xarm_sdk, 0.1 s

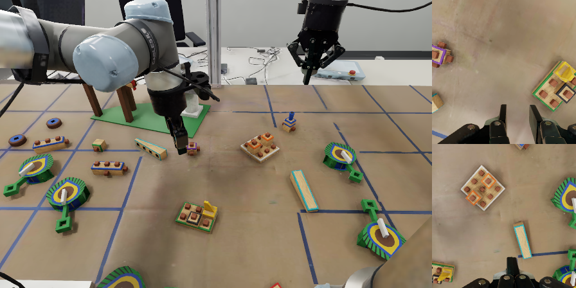R 483 -242 309, -10 4 -99, -10 -99 -3, 0. L 386 69 173, -2 -8 -100, -91 -40 5, 27. Camera -67 -31 587, 74 2 -67, 2 -100 -1
right.set_servo_cartesian([482.9, -241.8, 309.4, -178.1, 6.2, -5.7])
right.set_gripper_position(0)
left.set_servo_cartesian([386.1, 68.6, 172.8, 176.8, -3.8, -66.2])
left.set_gripper_position(263)

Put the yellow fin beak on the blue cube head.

left.set_servo_cartesian([332.2, 24.7, 118.1, 178.0, -7.8, -90.7])
